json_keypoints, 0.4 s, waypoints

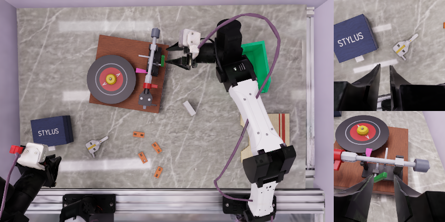R 532 -2 166, 8 98 -21, 100 -7 4, 34. L 216 344 192, 62 -13 -77, -21 -98 0, 14. Camera 359 1 856, 0 1 -100, 0 -100 -1
{"right": {"points": [522.5, -118.9, 191.2, 504.9, -0.1, 165.1, 558.3, -3.7, 167.5]}, "left": {"points": [140.8, 359.9, 284.3, 212.2, 327.1, 192.1, 219.3, 360.6, 192.0]}}

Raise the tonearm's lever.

{"right": {"points": [526.7, -124.1, 170.7, 503.8, -5.8, 145.8, 558.0, -7.8, 145.7]}, "left": {"points": [140.9, 359.9, 284.5, 212.3, 326.7, 192.3, 219.6, 360.5, 192.3]}}
